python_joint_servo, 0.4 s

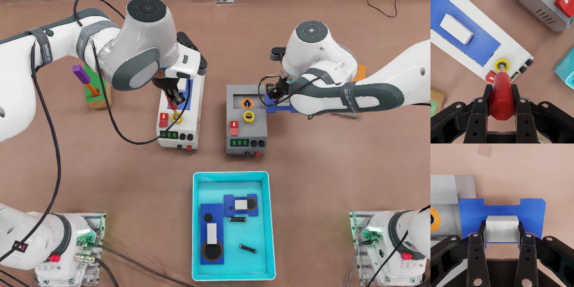R joints 10 12 28 -128 -10 139 48, 422 -192 134, 0 -2 -100, -2 -100 2, 40. L joints -20 -5 -24 -125 -1 121 12, 369 162 270, 0 3 -100, -83 -56 -1, 27. Camera -38 27 1054, 32 1 -95, -1 -100 -1
right.servo_j([0.177, 0.215, 0.491, -2.238, -0.180, 2.420, 0.834])
right.gripper.move(0.040)
left.servo_j([-0.351, -0.082, -0.413, -2.185, -0.020, 2.104, 0.211])
left.gripper.move(0.027)

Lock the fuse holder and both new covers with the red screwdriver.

right.servo_j([0.172, 0.226, 0.485, -2.254, -0.176, 2.462, 0.831])
right.gripper.move(0.001)
left.servo_j([-0.349, -0.078, -0.409, -2.189, -0.025, 2.105, 0.234])
left.gripper.move(0.000)
